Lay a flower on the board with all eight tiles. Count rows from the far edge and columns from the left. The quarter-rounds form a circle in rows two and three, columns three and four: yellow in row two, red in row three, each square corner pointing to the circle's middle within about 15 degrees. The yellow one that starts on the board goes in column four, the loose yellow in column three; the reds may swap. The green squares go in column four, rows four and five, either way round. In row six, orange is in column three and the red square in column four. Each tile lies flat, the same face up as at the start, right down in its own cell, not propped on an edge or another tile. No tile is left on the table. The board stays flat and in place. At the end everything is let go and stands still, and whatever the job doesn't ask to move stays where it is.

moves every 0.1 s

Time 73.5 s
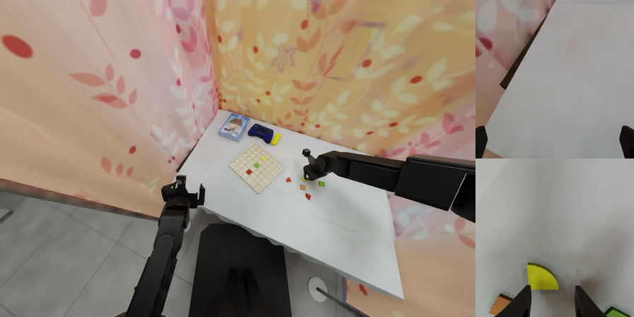C559 R588657314499600501594500534032e624555270 L450632297490555583599517501099e439598181

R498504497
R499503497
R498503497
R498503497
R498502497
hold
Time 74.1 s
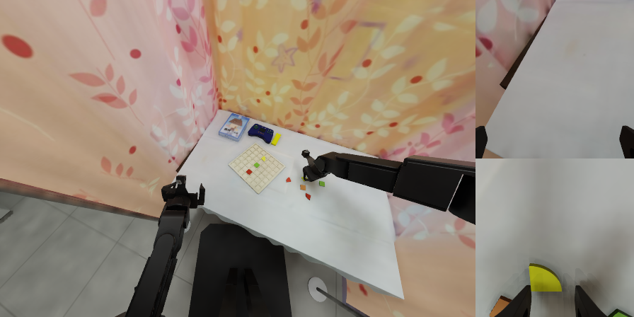C559 R588658313499600501594500533032e624556270 L450632297490555583599517501099e439598181

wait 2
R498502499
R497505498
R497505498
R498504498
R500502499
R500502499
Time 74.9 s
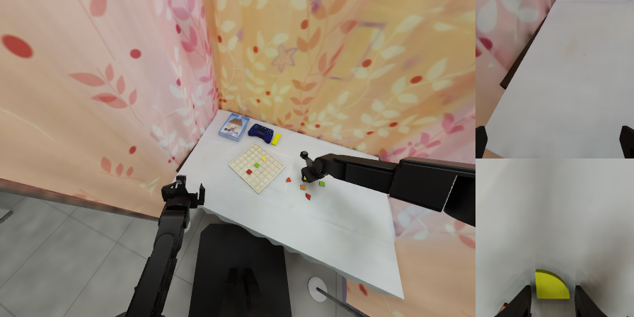C559 R586660313499600501594501533032e623557271 L450632297490555583599517501099e439598181

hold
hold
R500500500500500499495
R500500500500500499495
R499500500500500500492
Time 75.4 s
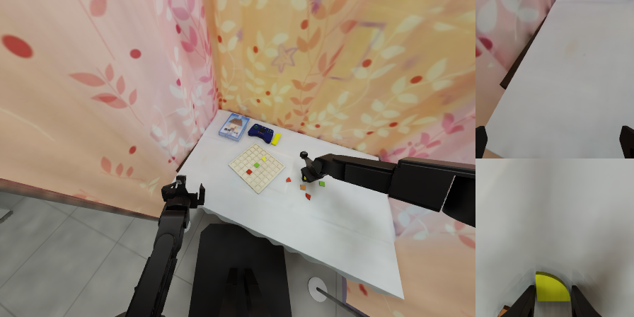C559 R586660313500600501594500533026e623557271 L450632297490555583599517501099e439598181

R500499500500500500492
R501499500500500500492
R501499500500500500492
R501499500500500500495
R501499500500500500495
